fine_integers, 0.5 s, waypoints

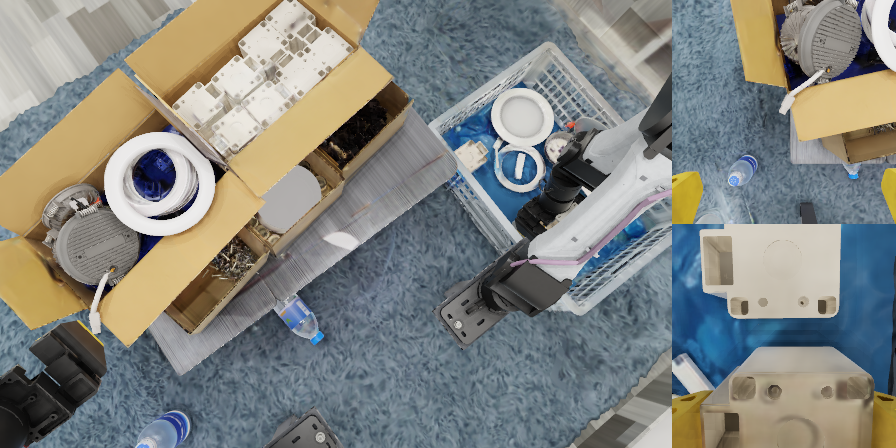R 15 -464 86, -34 2 -94, 3 100 1, 74. L 276 275 560, 47 1 -88, -1 -100 -2, 94. Camera 148 -3 996, 15 -11 -98, -61 -79 0
1489,-46385,8611,-374,-27933,-276,7385,27639,27474,56005,-30338,150,-7502,9440

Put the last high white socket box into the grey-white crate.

1527,-46665,6411,-445,-27934,-234,3310,27633,27472,56018,-30339,148,-7506,9440
